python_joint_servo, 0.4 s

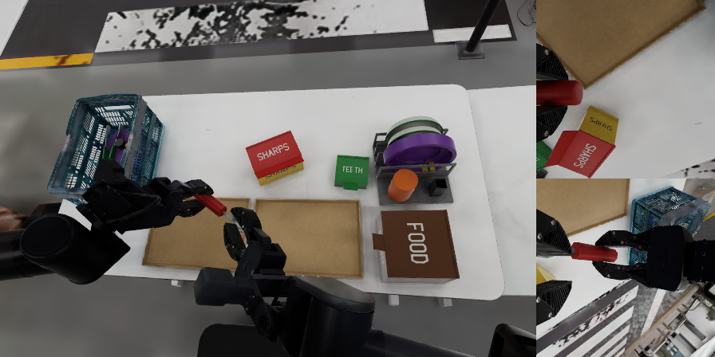R joints -14 -56 67 -146 -9 46 -26, 335 -27 224, 75 50 -43, 65 -49 58, 28. L joints -57 50 -90 -129 149 -44 50, 411 68 171, 40 -30 -87, 69 -52 50, 27. Camera 143 -205 858, 41 16 -90, 4 -99 -16
right.servo_j([-0.244, -0.978, 1.162, -2.540, -0.152, 0.805, -0.459])
right.gripper.move(0.028)
left.servo_j([-0.989, 0.879, -1.574, -2.251, 2.595, -0.766, 0.879])
left.gripper.move(0.027)

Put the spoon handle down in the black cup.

right.servo_j([-0.245, -0.904, 1.163, -2.517, -0.184, 0.839, -0.457])
left.gripper.move(0.000)
